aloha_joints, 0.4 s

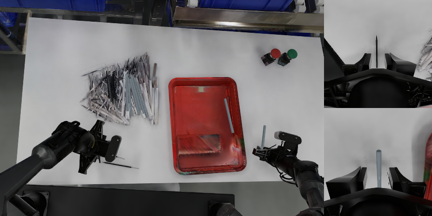R joints -47 95 -36 29 25 -63, 226 -471 31, 34 -4 -94, 16 99 2, 39. L joints -36 93 -42 -17 45 80, 183 121 38, -8 -19 -98, 98 -21 -4, 28. Camera 149 23 863, 23 -12 -97, 7 -99 14
[-0.631, 1.622, -0.740, -0.302, 0.778, 1.400, 0.33, -0.814, 1.651, -0.623, 0.512, 0.441, -1.102, 0.45]

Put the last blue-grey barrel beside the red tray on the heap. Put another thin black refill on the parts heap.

[-0.648, 1.669, -0.663, -0.358, 0.634, 1.451, 0.33, -0.791, 1.702, -0.598, 0.606, 0.365, -1.187, 0.29]
